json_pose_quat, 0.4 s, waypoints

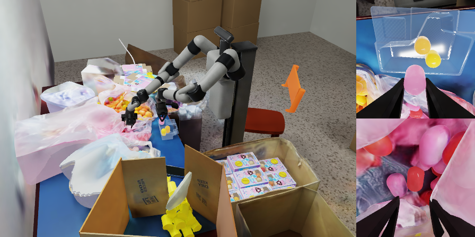R 568 -146 76, 22 1 -98, 95 -23 21, 43. L 348 -106 110, 0 -1 -100, 13 99 -1, 31. Camera 856 1552 1296, -29 -77 -56, -94 35 0
{"right": {"position": [0.568, -0.146, 0.076], "rotation": [0.064, 0.780, 0.616, 0.088], "gripper": 0.043}, "left": {"position": [0.348, -0.106, 0.110], "rotation": [0.001, 0.065, 0.998, -0.006], "gripper": 0.031}}

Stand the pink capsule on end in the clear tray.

{"right": {"position": [0.569, -0.146, 0.075], "rotation": [0.063, 0.780, 0.617, 0.088], "gripper": 0.044}, "left": {"position": [0.344, -0.105, 0.107], "rotation": [-0.001, 0.069, 0.998, -0.002], "gripper": 0.025}}
